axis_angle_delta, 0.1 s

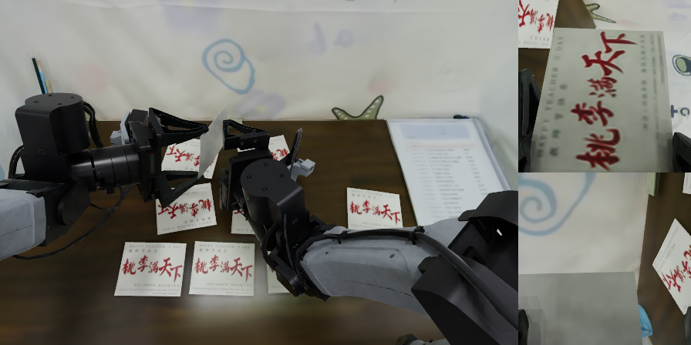R 364 -25 121, 91 31 -27, -31 10 -94, 98. L 337 26 157, 29 -92 -27, 33 -16 93, 89. Camera 62 -15 580, 48 -11 -87, -11 -99 6

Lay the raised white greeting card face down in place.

right position: 1.0 0.8 1.5; rotation: 0.54 -0.81 -0.21 2.3
left position: 0.0 0.0 0.0; rotation: -0.25 -0.95 -0.18 0.1; gripper: 8.7
